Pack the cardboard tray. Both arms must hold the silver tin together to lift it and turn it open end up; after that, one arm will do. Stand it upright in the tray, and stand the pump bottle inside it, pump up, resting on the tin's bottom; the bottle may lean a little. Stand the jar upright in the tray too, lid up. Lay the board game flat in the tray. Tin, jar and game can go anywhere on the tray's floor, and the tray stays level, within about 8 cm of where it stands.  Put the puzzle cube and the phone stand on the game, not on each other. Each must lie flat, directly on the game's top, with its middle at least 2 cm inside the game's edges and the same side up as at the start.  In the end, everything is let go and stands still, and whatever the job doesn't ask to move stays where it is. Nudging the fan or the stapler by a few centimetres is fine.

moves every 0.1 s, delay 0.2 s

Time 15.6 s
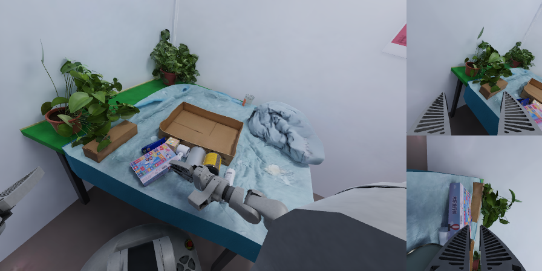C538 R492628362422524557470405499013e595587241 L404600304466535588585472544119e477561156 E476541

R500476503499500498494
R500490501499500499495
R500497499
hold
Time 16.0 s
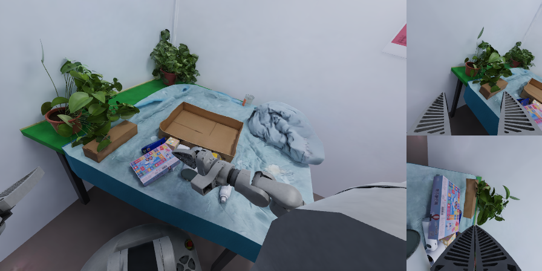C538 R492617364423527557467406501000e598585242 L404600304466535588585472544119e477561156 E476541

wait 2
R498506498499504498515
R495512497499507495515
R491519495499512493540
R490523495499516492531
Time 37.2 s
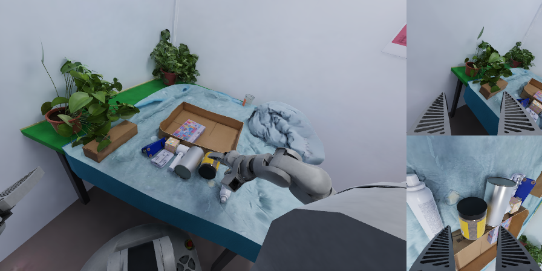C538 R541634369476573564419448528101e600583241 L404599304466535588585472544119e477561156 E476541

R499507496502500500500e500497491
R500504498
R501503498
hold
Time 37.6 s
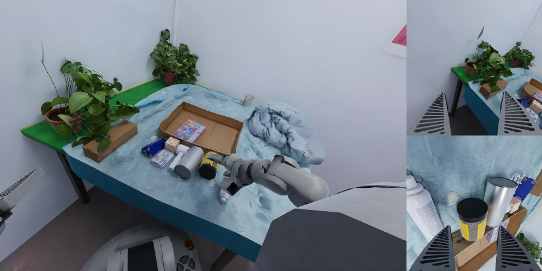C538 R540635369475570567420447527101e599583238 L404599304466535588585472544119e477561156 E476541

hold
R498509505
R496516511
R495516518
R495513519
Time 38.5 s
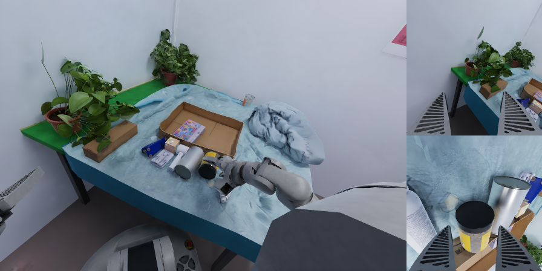C538 R538645375475571566419447527101e597586243 L404599304466535588585472544119e477561156 E476541

R498503508
R498502507
R499502506
R499502506
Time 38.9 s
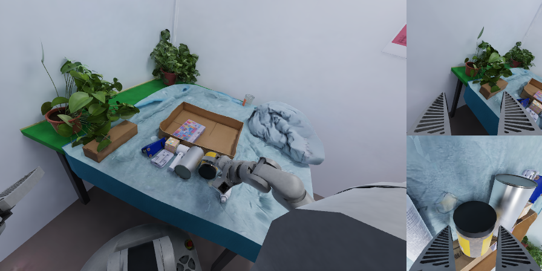C538 R537647377475571566420447527101e596588246 L404599304466535588585472544119e477561156 E476541

R499503506
R499501504
R499501504
R498502504
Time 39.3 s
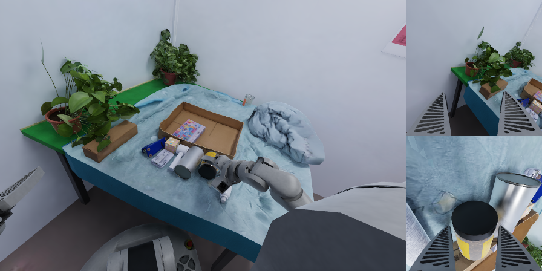C538 R537648379475571566420447527101e595588247 L404599304466535588585472544119e477561156 E476541

R499501504500499500492
R500499503500499500492
R499499501500500500484
R499499501500500500484
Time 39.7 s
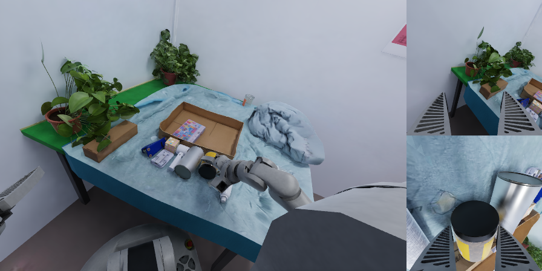C538 R537649380475571566419447526092e595589248 L404599304466535588585472544119e477561156 E476541

R499499500500500501484
R499499500500500501492
R499500500500500500492
R499500500500500500492
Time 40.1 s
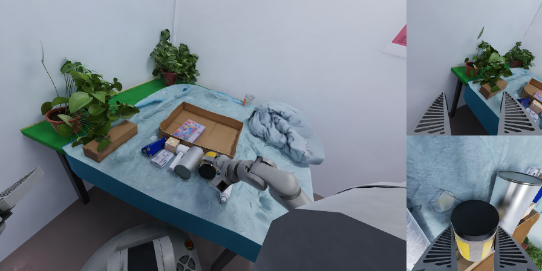C538 R536648380475571566419447526089e595589248 L404599304466535588585472544119e477561156 E476541

hold
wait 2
R501488499
R502476498
R504465497498503505490
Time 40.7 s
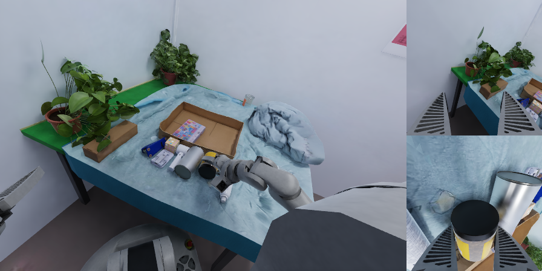C538 R536647380475571566420447527089e595588248 L404599304466535588585472544119e477561156 E476541

R505460497495507510490
R505464499494509512490
R505469502494511513490
R506472505494511514490
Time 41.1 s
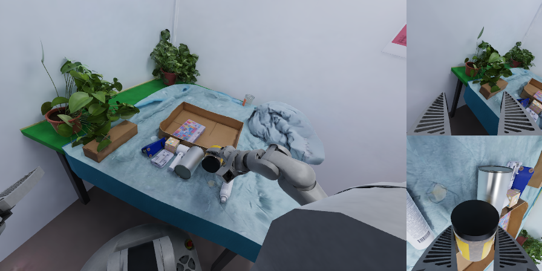C538 R538633379472571564428440536089e596588249 L404599304466535588585472544119e477561156 E476541

R505473505495510514490e504498507
R504480504496508509490e509494505
R504488501497505505490
R503494500499502502490
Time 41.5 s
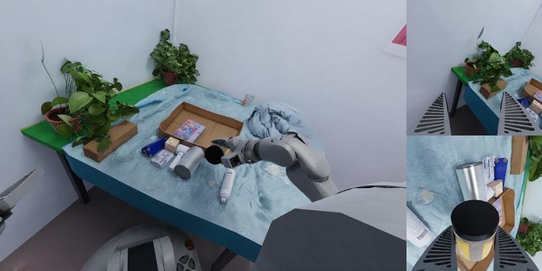C538 R540622381468571563446432549089e595589251 L404599304466535588585472544119e477561156 E476541

R502498501
hold
hold
R503499505498502504490
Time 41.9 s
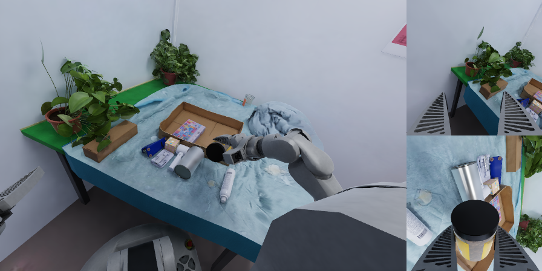C538 R540621381468571563447431550089e596588253 L404599304466535588585472544119e477561156 E476541

R505498510497504508490
R509495519497506513490
R510494524496507517490e505497511
R511494526496508518490e506496514
R514495527495508517490
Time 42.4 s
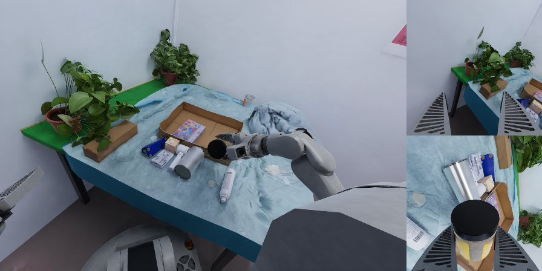C538 R542620386460567562464426557089e596589256 L404599304466535588585472544119e477561156 E476541

R512496527495509517490
R511495529495509516490
R508497528495510517490
R508500528494510517490
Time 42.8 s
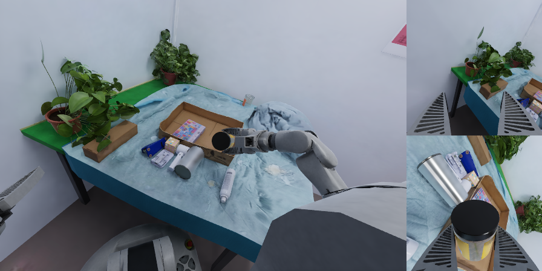C538 R548618398451561563492425566089e594589263 L404599304466535588585472544119e477561156 E476541

R506503528493511516490e492503519
R506504529493511515490e492502519
R505505529493512514490
R505506529492512514490
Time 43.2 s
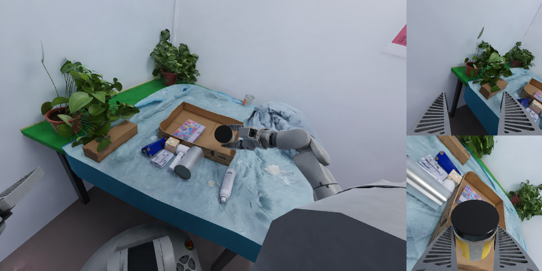C538 R550620407448556564515432572089e590591269 L404599304466535588585472544119e477561156 E476541

R503507529492512515490
R504507529491512514490
R503506529491512514490
R503505530491512514490
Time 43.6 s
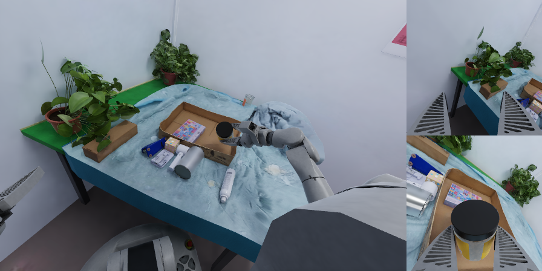C538 R552624418449554567539446574089e584593278 L404599304466535588585472544119e477561156 E476541

R503505530491511515490
R504504531491511515490
R504504531491511514490
R503503531491511514490
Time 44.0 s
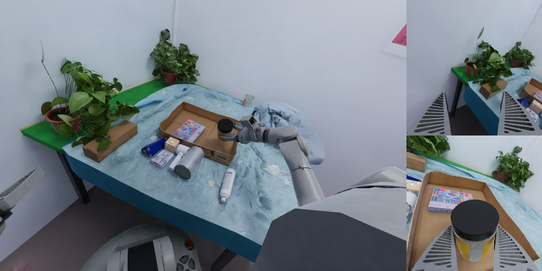C538 R555627429450553568560465572089e578592288 L404599304466535588585472544119e477561156 E476541

R504504531491511514490
R503504530491511513490
R501501520494507509490
R498505511498503505490
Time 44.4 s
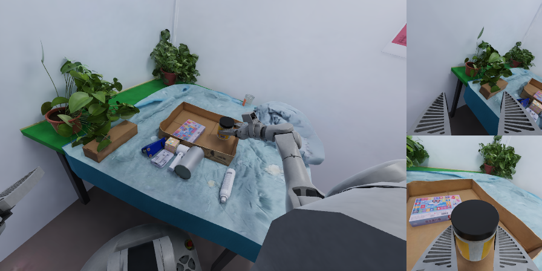C538 R558631441451553569576486564089e572589299 L404599304466535588585472544119e477561156 E476541

R499512506499502503490
R498514505499501503490
R497510504
R498506504500500501490
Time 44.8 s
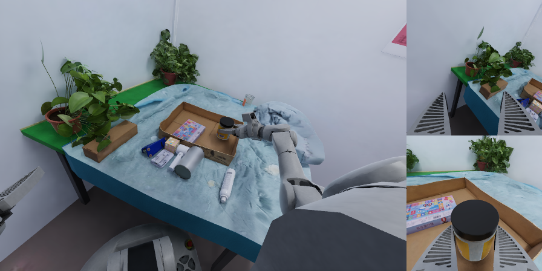C538 R558635444451553569579492561089e569586304 L404599304466535588585472544119e477561156 E476541

R498504503500501501490
R498504503
R498504502500500501490
R498503502
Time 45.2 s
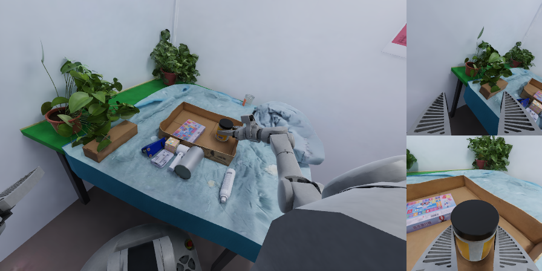C538 R558638445451553570579494560089e568586306 L404599304466535588585472544119e477561156 E476541

R498503502500500501490
R498503503
R498500502
R498499501
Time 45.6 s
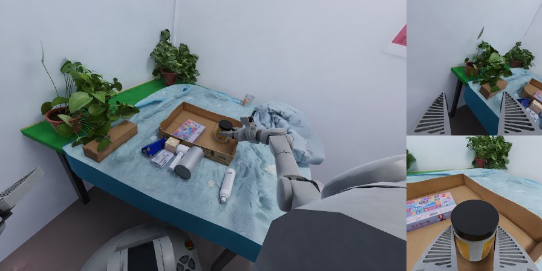C538 R559640445451553570580495560089e568585307 L404599304466535588585472544119e477561156 E476541

hold
hold
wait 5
R500499500500500501516
R500499500500500501516
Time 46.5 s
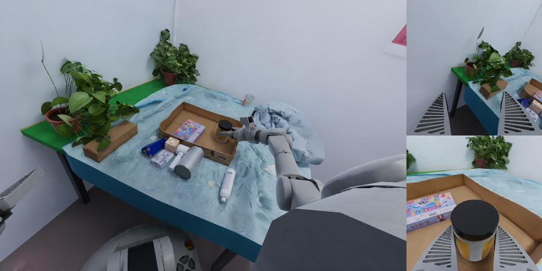C538 R558640446451552570580495560089e567585307 L404599304466535588585472544119e477561156 E476541

R500500500500500500512
hold
hold
hold
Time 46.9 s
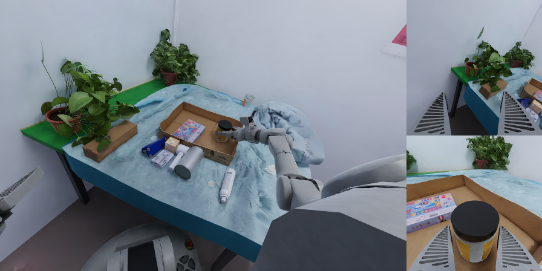C538 R558640446450552570580495560103e568585306 L404599304466535588585472544119e477561156 E476541

hold
R505489494 L505503503503500499500
R509478489 L510506506507501498500
R508474481503501503500 L514510507509502498494e486494489
R505476475506502506500 L516512508510501497494e479498489
R501485474505501506500 L516512507509501498500
R498492472507502509500 L518513509511502497495
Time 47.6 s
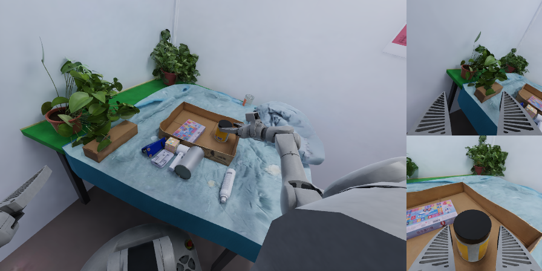C538 R561627439450544574581495558103e569590298 L410603307469524592585463538112e474561155 E476541

R495492471511503513500 L523514513514503496495e483518504
R493496469513503513500 L526514517514504494492e476522506
R493497470513503512500 L529513519512506494500
R495499479508502508500 L520507514507505495500
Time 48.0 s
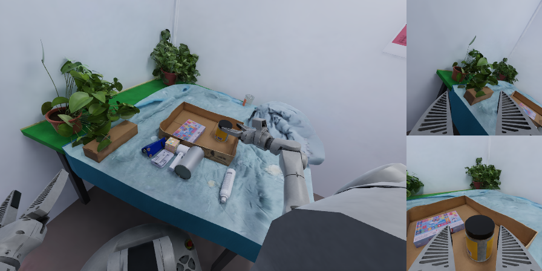C538 R561622431447526581583499555103e567596286 L418608312473511596583452529104e470565156 E476541

R495498480508502509500 L519505516503506493500
R496491477512503512500 L526505521502509491500e479513504
R496498481508502509500 L521504516501507493500e481511503
R495498479508502510496 L519504515499508493500
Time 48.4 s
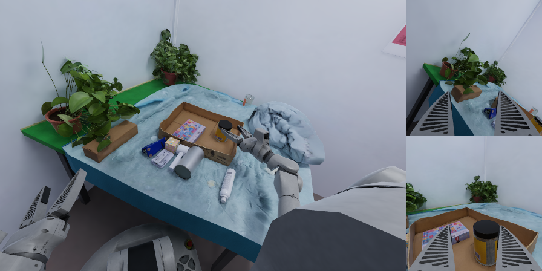C538 R559619422448506585585502552103e560600278 L427611318482506598579442518101e464571158 E476541

R496490474511503513500 L522503518497510490500
R494492468510504517500 L524501521495512490496
R494491468508504518500 L524500521494512491500
R493492468503503519500e483503471 L522499520493512491500
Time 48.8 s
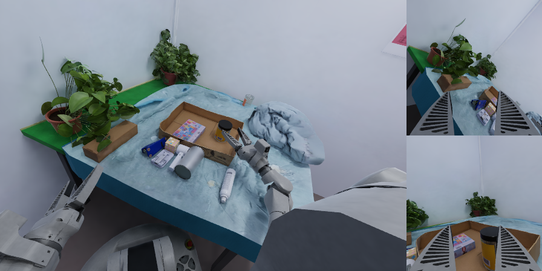C538 R558615413452485587586510549099e553601272 L436613325496512599573433511100e456575160 E476541

R494492469499501520500e487502463 L521498519493512491500
R495495472493500518500 L521497519492513492500
R494497475490499518500 L521498519492513492500
R494497479487497516500 L522497519492513493500
